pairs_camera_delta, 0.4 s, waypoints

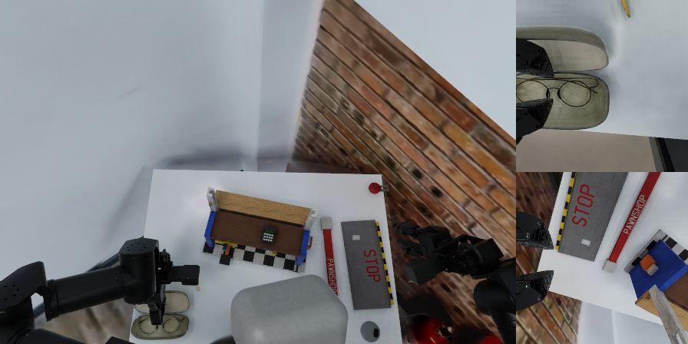R 385 174 1048, -31 -2 95, -33 -94 -13, 27. L -287 428 1127, -1 81 58, 4 58 -81, 27. Camera 1248, 2 -41 -91

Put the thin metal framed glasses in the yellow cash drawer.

R: position x=+0 y=+0 z=+0 grip=-1 | L: position x=+1 y=-1 z=-9 rotation rx=+0.0 ry=-0.1 rz=-0.1 grip=-11
